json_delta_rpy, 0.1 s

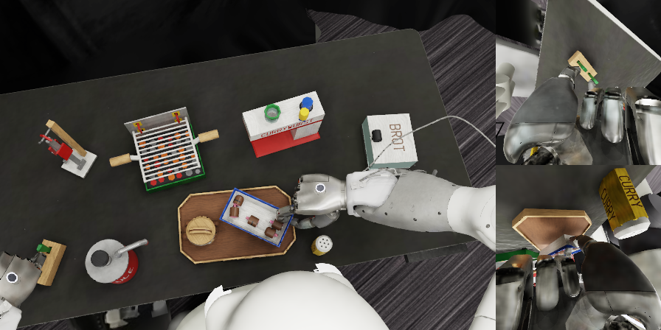R 347 -62 60, -20 45 -87, -52 -80 -29, 0, tips -35 -97 192, -33 -102 193, -17 -80 100, 3 -81 94, 21 -87 83. L 282 504 110, 19 39 -90, 94 -33 6, 33, tips -36 82 198, -35 124 199, -12 79 100, 8 81 93, 26 87 83. Camera 179 44 1070, 30 -3 -95, -9 -100 0

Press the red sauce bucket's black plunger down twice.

{"right": {"position": {"x": -0.5, "y": -0.1, "z": -0.6}}, "left": {"grip": 0.37}}
